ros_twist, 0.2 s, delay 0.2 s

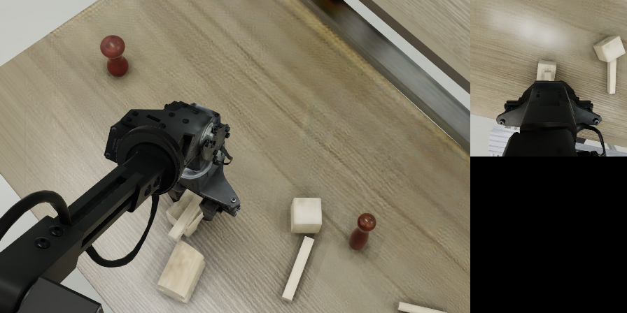R 244 101 58, 0 0 -100, 26 -96 0, 28. Camera 93 -127 750, 28 31 -91, 74 -67 0

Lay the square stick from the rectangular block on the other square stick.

twist: {linear: {x: -0.001, y: 0.001, z: -0.010}, angular: {x: 0.00, y: 0.00, z: 0.00}}
gripper: {position: 0.027}
